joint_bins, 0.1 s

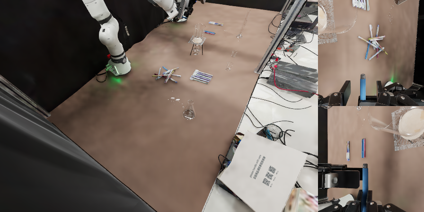R joints 35 -10 26 -141 89 161 -17, 279 -12 302, 8 75 -66, 1 -66 -75, 8. L joints -41 -6 -16 -136 -78 154 9, 314 4 308, 2 -75 -66, 1 -66 75, 43. Camera 886 -1148 840, -38 45 -81, 82 56 -8

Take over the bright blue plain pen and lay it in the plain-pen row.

128 128 128 128 128 128 128 1 128 129 128 128 128 128 128 126
